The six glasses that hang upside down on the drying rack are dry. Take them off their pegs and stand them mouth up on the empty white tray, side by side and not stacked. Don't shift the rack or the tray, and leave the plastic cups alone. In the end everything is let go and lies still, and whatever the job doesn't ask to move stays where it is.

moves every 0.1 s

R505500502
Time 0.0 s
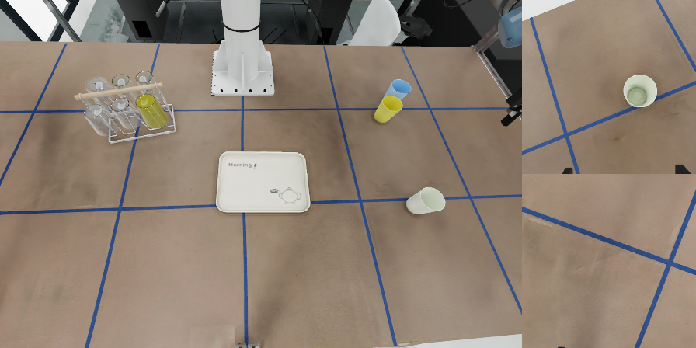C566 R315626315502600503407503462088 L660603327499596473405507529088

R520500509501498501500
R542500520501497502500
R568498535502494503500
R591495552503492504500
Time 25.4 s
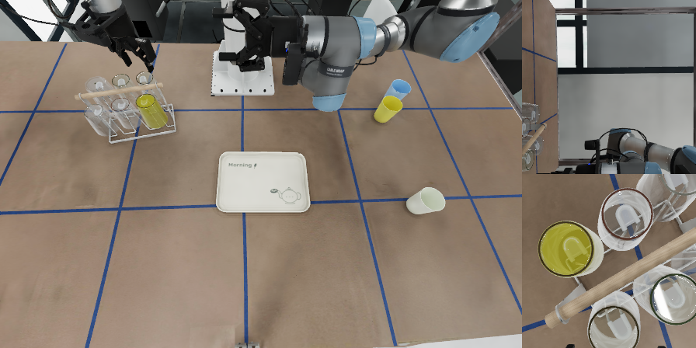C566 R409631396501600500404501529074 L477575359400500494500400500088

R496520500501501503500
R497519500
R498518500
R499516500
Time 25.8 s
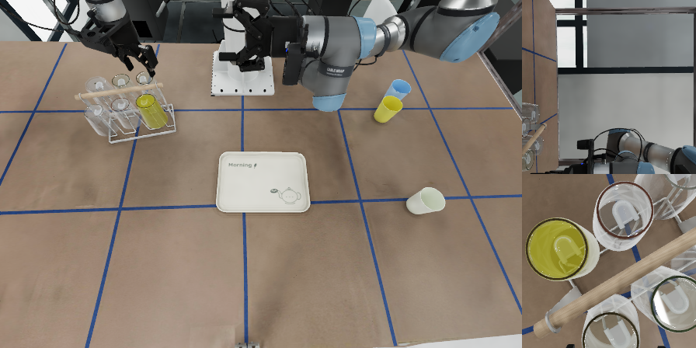C566 R408636396498600500405498530074 L477575359400500494500400500088

R499515501
R499513500
R499512500
R498511500
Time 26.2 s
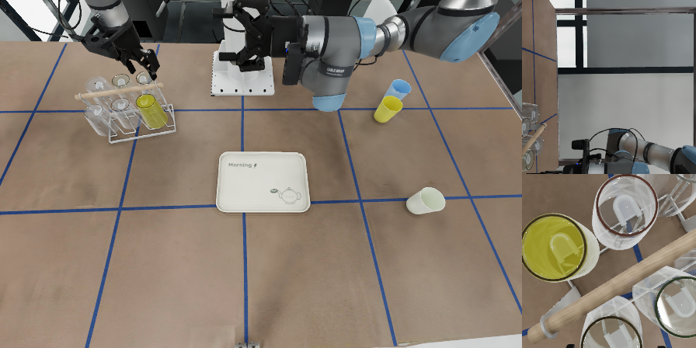C566 R408639396498600501405498530074 L477575359400500494500400500088

R498510500
R498510500
R498509500
R499508500
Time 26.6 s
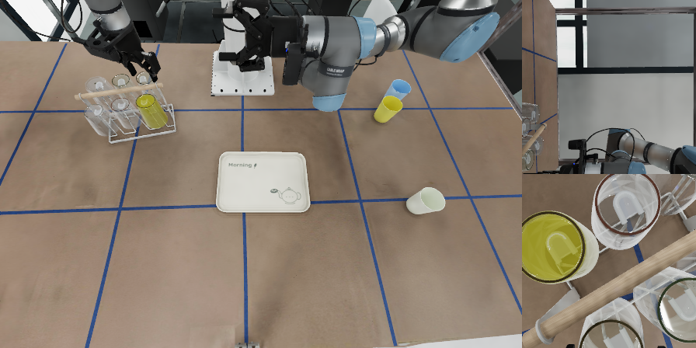C566 R408641396498600501405498530074 L477575359400500494500400500088

R499507500
R499507500
R499506500
R499506500
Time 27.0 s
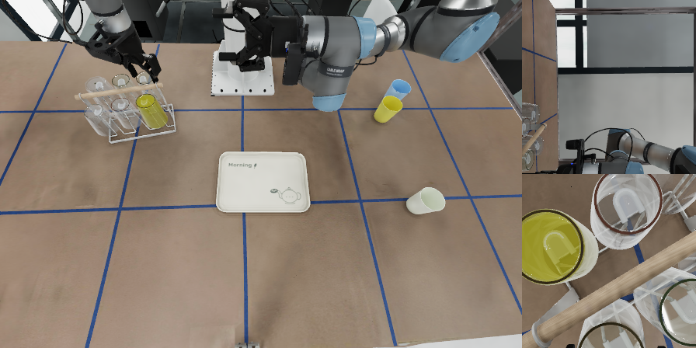C566 R408643396498600501405498530074 L477575359400500494500400500088

R499506500
R499506500
R499506500
R499506500
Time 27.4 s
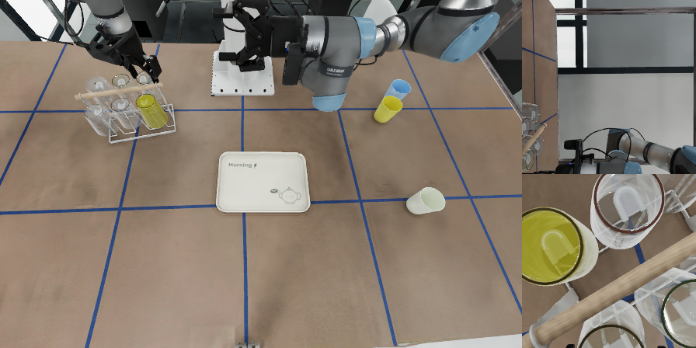C566 R408644396498600501405498530074 L477575359400500494500400500088

R499505500
R499505500
R499505500
R499504500
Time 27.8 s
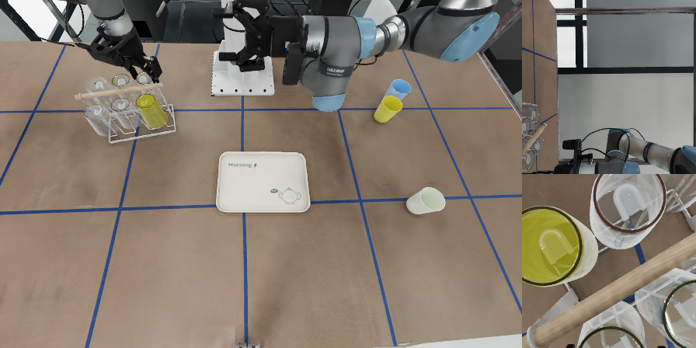C566 R408645396498600501405498530074 L477575359400500494500400500088

R499504500500500501460
R499503500500500501460
R499503500500500501460
R499502500
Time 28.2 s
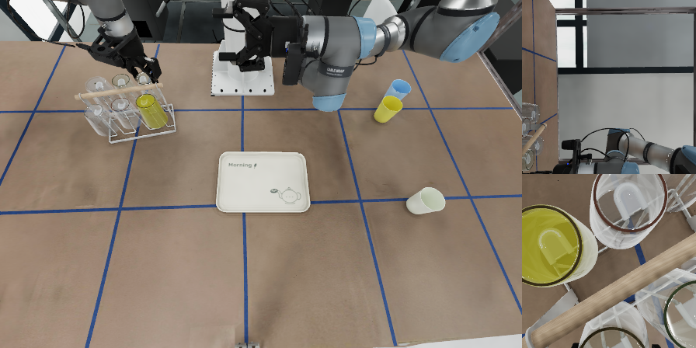C566 R408645396498600501405498530064 L477575359400500494500400500088

R499502500500500500460
R499502500500500500460
R498502501500500500460
R498502501500500500460
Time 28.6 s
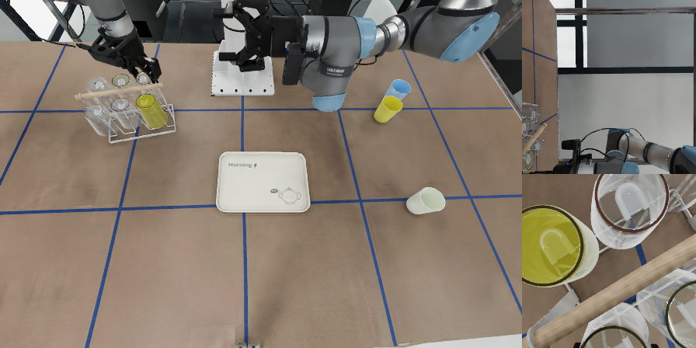C566 R408645396498600500405498530062 L477575359400500494500400500088

R498502501
R498501501
R498501501
R498501501
R500496502
R501491503
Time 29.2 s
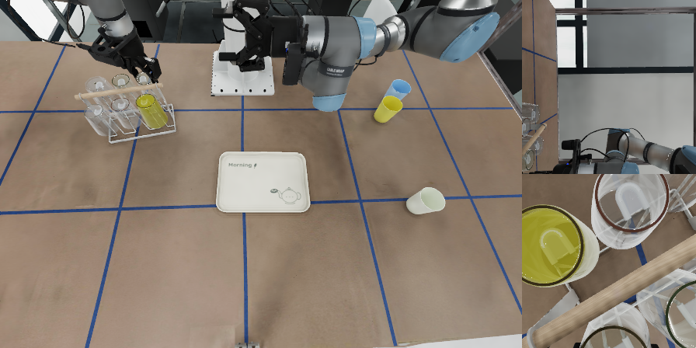C566 R408645396498600500404498530062 L477575359400500494500400500088

R501491503
R502492502
R502494501
R502497501
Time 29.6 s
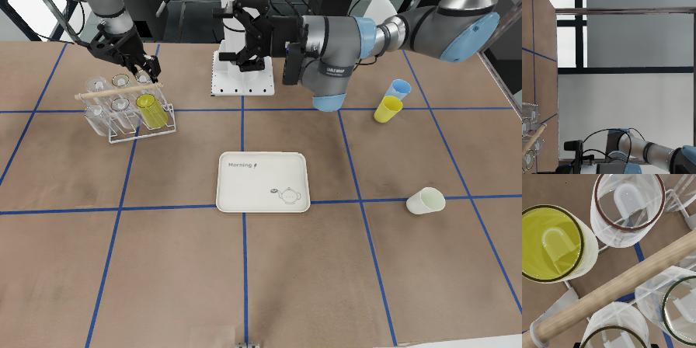C566 R408644396498600500405498530062 L477575359400500494500400500088

R501498500
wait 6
R500496500
R501492500
R501481500
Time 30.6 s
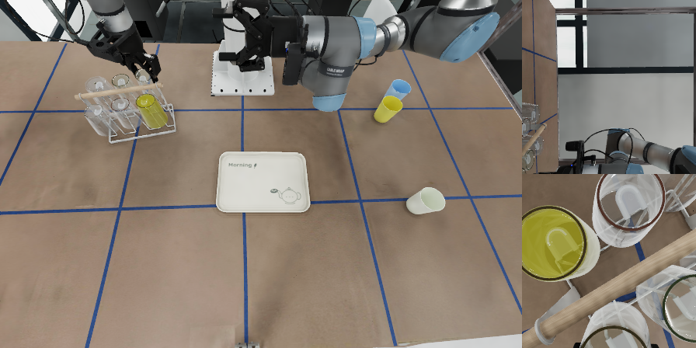C566 R409642396498600500405498530062 L477575359400500494500400500088

R500472500
R501464500
R500459500
R500456500
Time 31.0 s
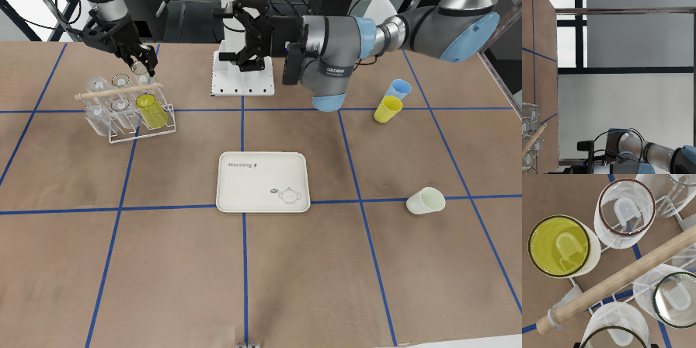C566 R409634396498600500405498530062 L477575359400500494500400500088

R500453500
R503451498499498492490
R507449496498496484490
R515451489497495477490
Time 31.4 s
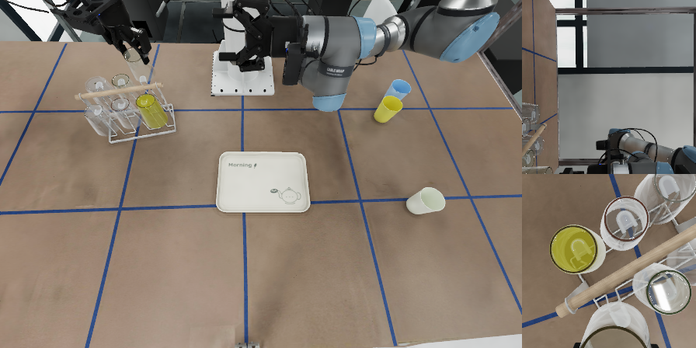C566 R410623396504600500404503529062 L477575359400500494500400500088

R523454483496494472490
R530459477495494469490
R534463474495494468490
R536467471495494468490
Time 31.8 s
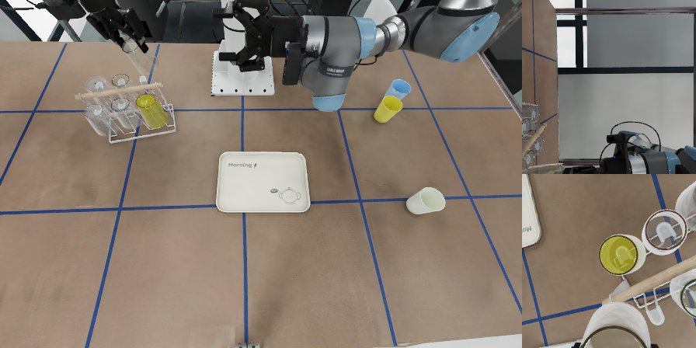C566 R417612391529596497407528524062 L477575359400500494500400500088

R537469470495494468490
R537470469495494468490
R537470469495494468490
R538469469495494467490
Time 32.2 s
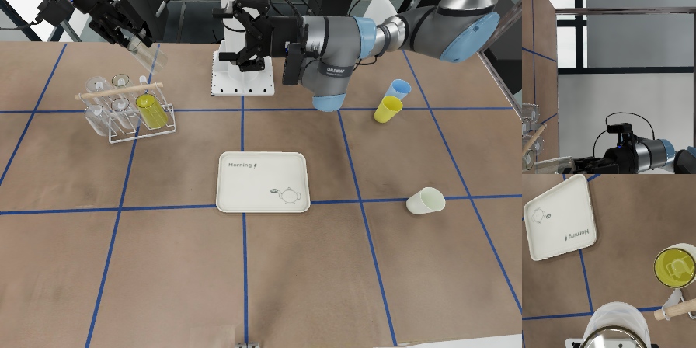C566 R427605384554584496417553518062 L477575359400500494500400500088

R538469469496494467490
R538468469496494467490
R537468469496494467490
R537467469496494468490
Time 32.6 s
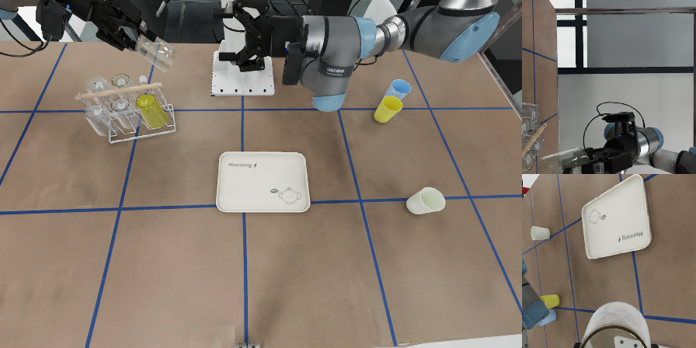C566 R436597376575566497435575513062 L477575359400500494500400500088

R537467469496494468490
R537467470496494468490
R537467470496494468490
R537467470496494467490
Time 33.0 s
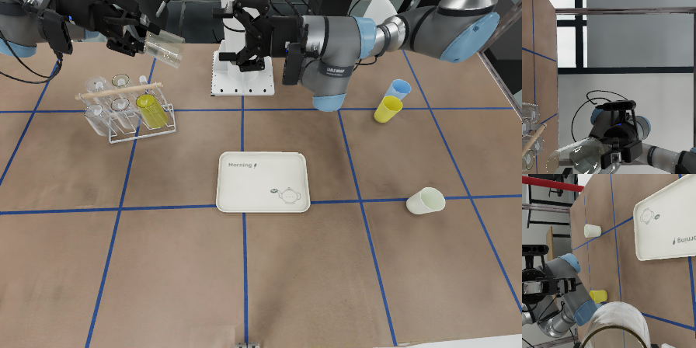C566 R446589369590543499457590507062 L477575359400500494500400500088

R537467470496494467490
R537467469495494467490
R537467469495494467490
R531472473496495472490
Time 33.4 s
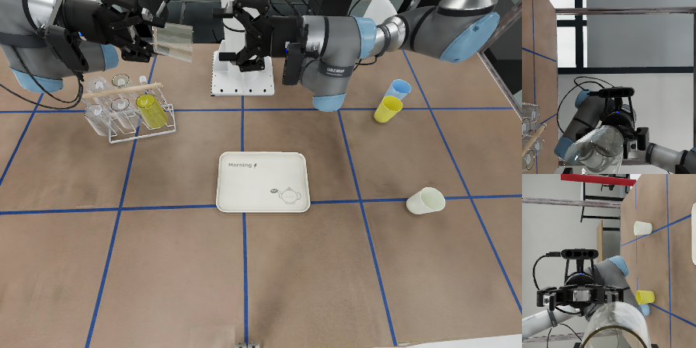C566 R455581362599517503483599503062 L477575359400500494500400500088

R525477478497496477490
R516485485498497485490
R510491491499498491490
R505495495499499495490
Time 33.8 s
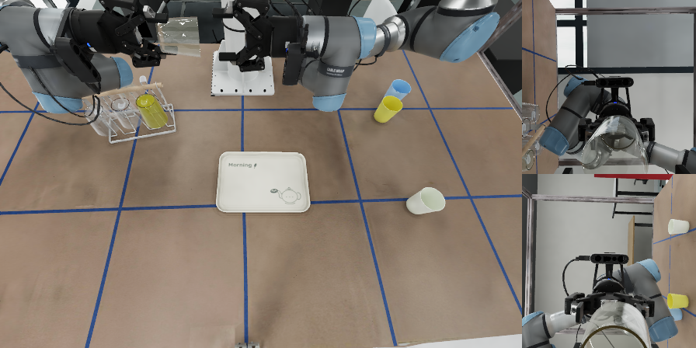C566 R460576358600502505498600500062 L477575359400500494500400500088

R503498497
R501500498
hold
hold
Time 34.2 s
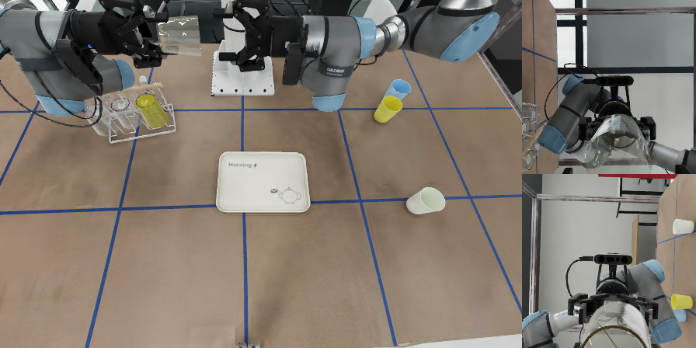C566 R460576358600500506500600500062 L477575359400500494500400500088

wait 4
R502500501 L498501501
R504500501 L497502502
R506500501 L495503503
R506499501 L494504503
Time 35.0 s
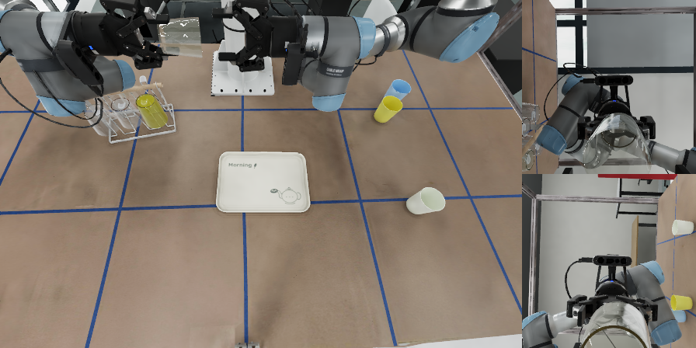C566 R461576357600500505500600500062 L477576359400500494500400500088

R507499501 L493503503
R507499501 L493502502
R507499501 L492501501
R507499501 L493501501
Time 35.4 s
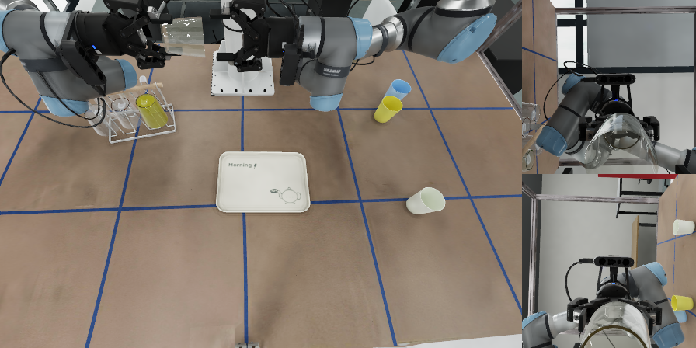C566 R462576357600500505500600500062 L475576359400500494500400500088

R506500501 L493500500
R506500501 L493500500
R505500501 L494500500
R505500501 L494500500
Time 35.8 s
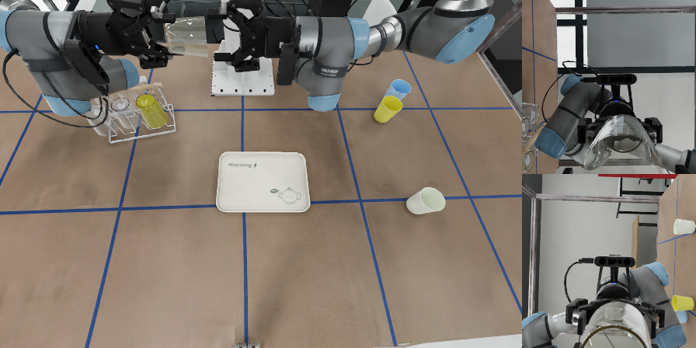C566 R463576358600500506500600500062 L474576359400500494500400500088

R505500501 L494500501
R505500500 L494500501
R505500500 L494500501
R505500500 L494500500
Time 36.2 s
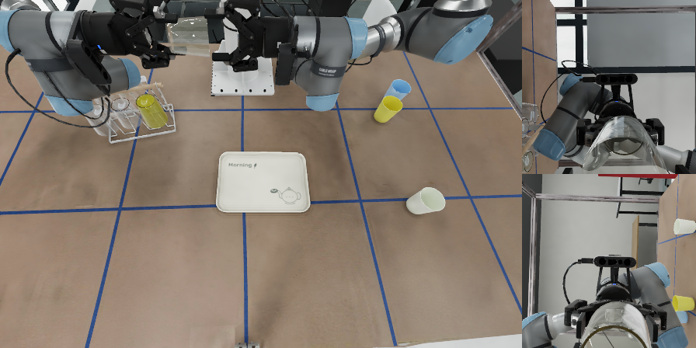C566 R464576358600500506500600500062 L473576359400500494500400500088

R504500501 L495500500
R504500501 L495500500
R504500501 L495501500
R504500501 L495501501
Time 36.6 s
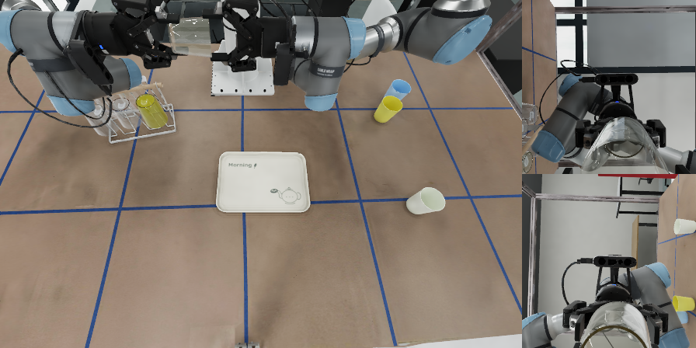C566 R465576358600500506500600500062 L472576359400500494500400500088

R503500501 L496501501
R502500501 L497500501500501500460
L498500501500501500460
L498500501500501500460
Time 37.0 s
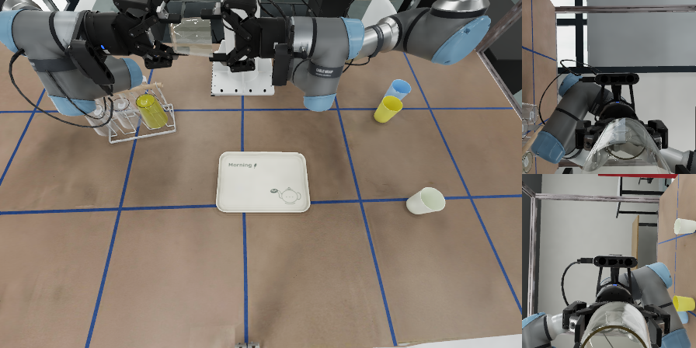C566 R466576358600500506500600500062 L471577359400500494500400500088

hold
L499499500500500500460
L499499500500500500460
L499500500500500500460
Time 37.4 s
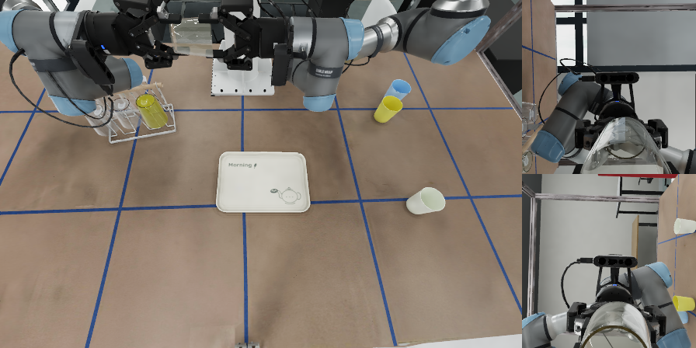C566 R466576358600500506500600500062 L471577359400500495500400500072

R500500500500500500514 L500499500500500500460
R500500500500500500512
R500500500500500500512
R499500500500500500512 L501500500
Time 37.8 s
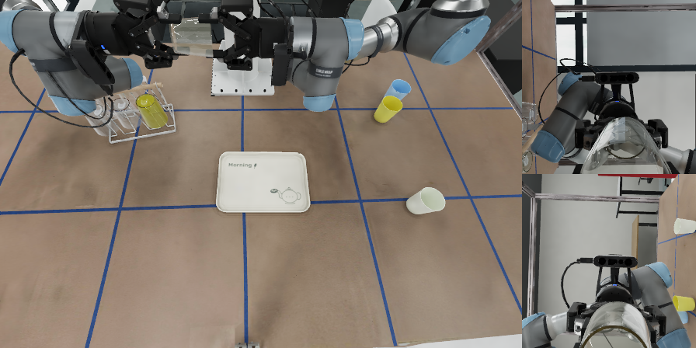C566 R466576358600500506500600500062 L471577359400500495500400500072

R494500500500500501512 L507501499
R488500500 L513502499501499498490
R483501500500500502500 L519503498
R480500500 L523504498502499497490
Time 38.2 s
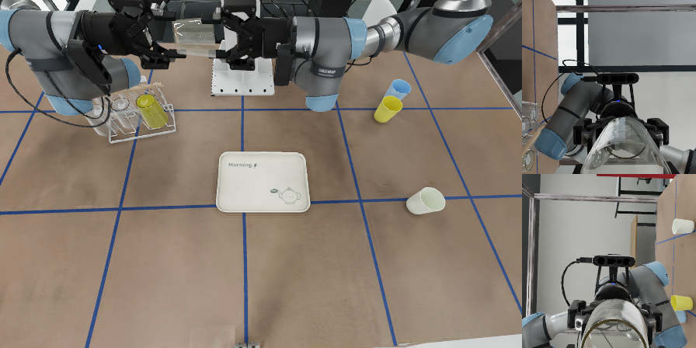C566 R464576358600501506499600500074 L473577359400501494499400499072

R481500500501500502500 L521504498502499497490
R481503501501501504500 L519507496503499495490
R482505503502501507500 L517511493504499492490
R482508505502502509500 L515514491505499490490
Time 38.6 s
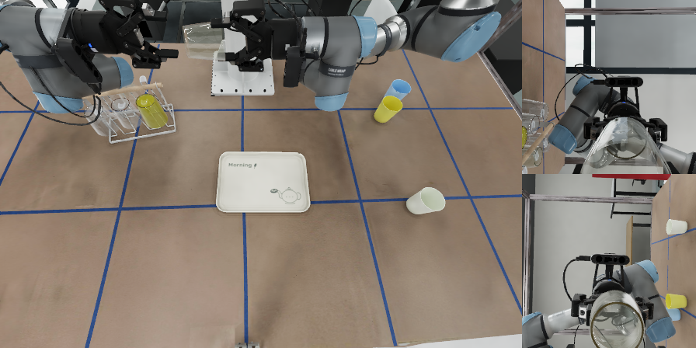C566 R460577358600504505496600501074 L478578359400505494495400497072

R482509506502502511500 L515516489506499489490
R483509506502502510500 L514516490506499489490
R483510506502502511500 L514517489506498489490
R483511507502502511500 L514518489506498489490
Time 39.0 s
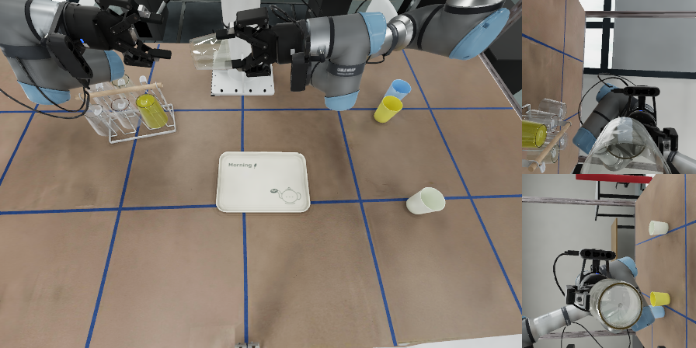C566 R456579359599513504487599503074 L481582356401515494486401492072

R483512507502502511500 L514519488507498489490
R483512508502502511500 L514519488507497488490
R484511507502502511500 L513518489506498489490
R484511508502502511500 L513518489506497489490
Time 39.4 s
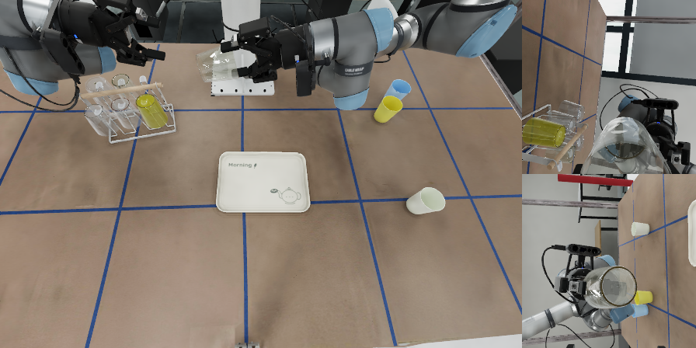C566 R452582361597522502478597505074 L484587353403524493477404486072

R483511508502502511500 L513518489506497489490
R483512508502502511500 L513518488506497489490
R483512508502502511500 L514519488506497488490
R484512507501502511500 L513518489506497489490
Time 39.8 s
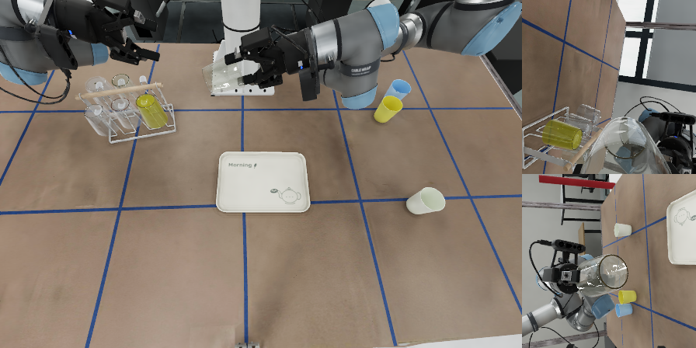C566 R448585363595531501469595507074 L486591351406533492469407480072

R484512508501502511500 L513518489506497489490
R483512508501502511500 L513518489506497489490
R483512508501502511500 L514518488506497488490
R483512508502502511500 L514519488506497488490
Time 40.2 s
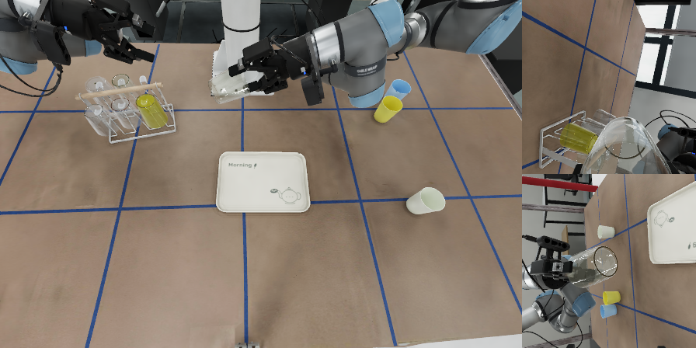C566 R444588365592540500460592508074 L489595348410542492461412475072

R484512508502502511500 L513518489506497489490
R484512508502502511500 L513518489506497489490
R484512509502502511500 L514518489505497489490
R484512509502502511500 L514518488505497489490
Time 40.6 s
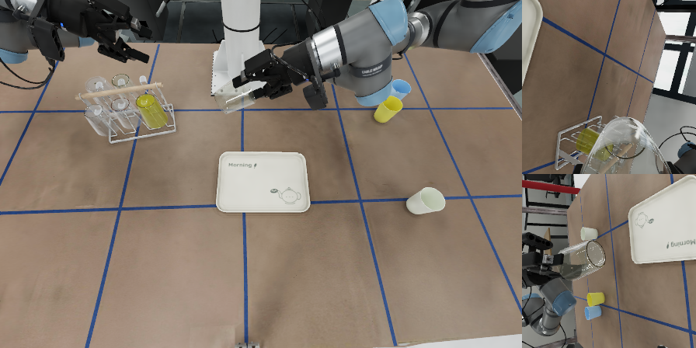C566 R440591366588548499452587510074 L492600346414551492453417469072

R483512509502502511500 L514519488505497488490
R484512509501502510500 L514518489505497489490
R484512509501502511500 L513518489505497489490
R484512509501502511500 L513517489505497489490
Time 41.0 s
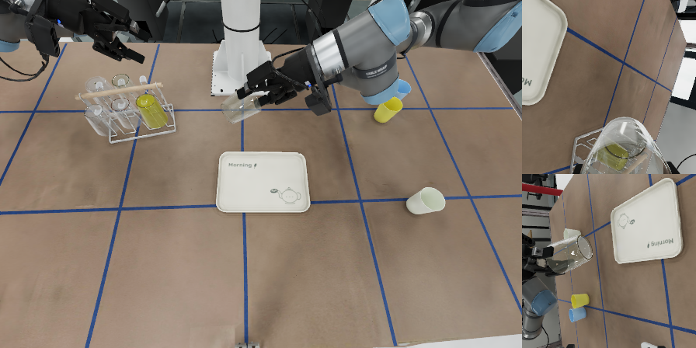C566 R437594368583556498445583512074 L495605343420559493447423465072

R484512509501502511500 L513517488505497488490
R483512509502502511500 L513517488505497488490
R484512508502502510500 L512516489505497489490
R484512508502502511500 L512516489505496489490
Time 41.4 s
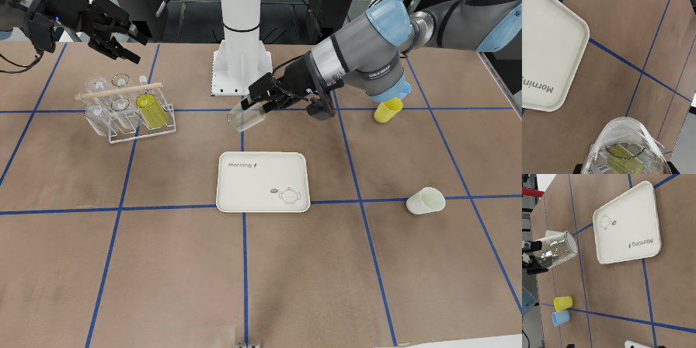C566 R433597370578563497438577514074 L498609340426567494440430460072

R484512508502502511500 L513516489505496489490
R484512508501502511500 L513517489505496489490
R483512509501502511500 L513517488505496488490
R484511508501502511500 L512516489505497489490
